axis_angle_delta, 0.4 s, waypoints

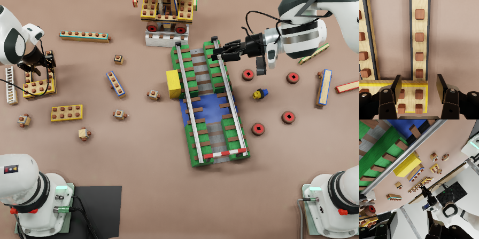R 466 -100 220, 0 93 -37, -81 21 54, 50. L 493 600 56, -1 1 -100, 24 -97 -1, 55. Camera -93 19 1035, 35 1 -94, 0 -100 -1

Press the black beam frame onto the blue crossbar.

right position: 0.0 0.0 0.0; gripper: 5.0
left position: 0.4 0.1 -0.8; rotation: -0.93 -0.14 -0.35 1.4; gripper: 5.6
